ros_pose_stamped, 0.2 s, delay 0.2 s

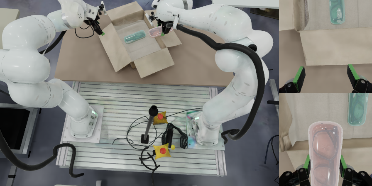R 516 -70 144, -4 9 -99, 90 43 0, 60. L 492 312 160, 18 -32 -93, -87 -49 0, 87. Camera -277 25 1095, 35 2 -94, 6 -100 0
right_pose: {position: {x: 0.5164, y: -0.0702, z: 0.1445}, orientation: {x: -0.531, y: -0.846, z: -0.029, w: 0.043}}
right_gripper: {position: 0.0601}
left_pose: {position: {x: 0.4919, y: 0.3122, z: 0.1597}, orientation: {x: 0.846, y: -0.498, z: 0.164, w: 0.095}}
left_gripper: {position: 0.0870}

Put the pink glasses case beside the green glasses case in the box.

right_pose: {position: {x: 0.4906, y: -0.0111, z: 0.1436}, orientation: {x: -0.517, y: -0.854, z: -0.028, w: 0.045}}
right_gripper: {position: 0.0196}
left_pose: {position: {x: 0.4920, y: 0.3120, z: 0.1595}, orientation: {x: 0.846, y: -0.498, z: 0.164, w: 0.095}}
